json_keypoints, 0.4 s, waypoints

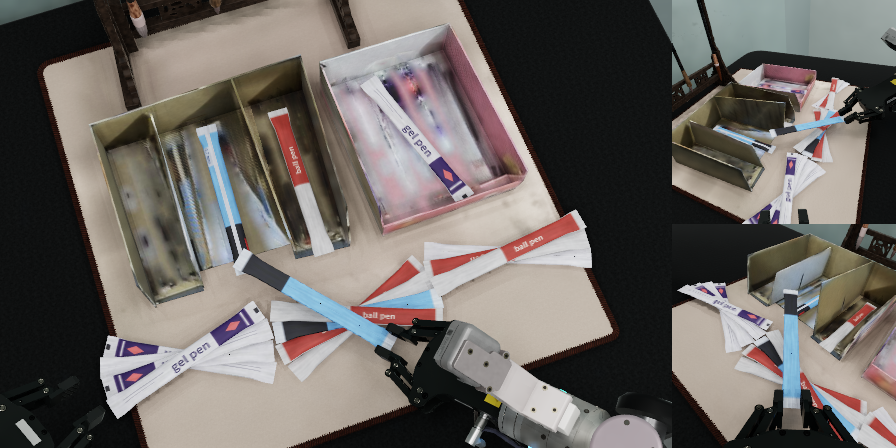R 357 -60 58, 68 59 -43, 70 -71 12, 17. L 365 228 147, 40 -79 -47, -89 -46 1, 28. Camera 179 49 1000, 31 -9 -95, -28 -96 0
{"right": {"points": [275.6, -131.2, 110.3, 344.0, -46.7, 56.1, 369.8, -73.0, 60.4]}, "left": {"points": [316.6, 322.1, 203.3, 343.5, 216.7, 147.4, 386.1, 238.7, 146.9]}}

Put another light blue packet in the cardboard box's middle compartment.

{"right": {"points": [315.4, 2.3, 122.3, 418.7, 51.0, 82.3, 428.7, 19.7, 83.4]}, "left": {"points": [316.9, 322.2, 203.5, 343.8, 216.8, 147.6, 386.2, 238.7, 147.1]}}
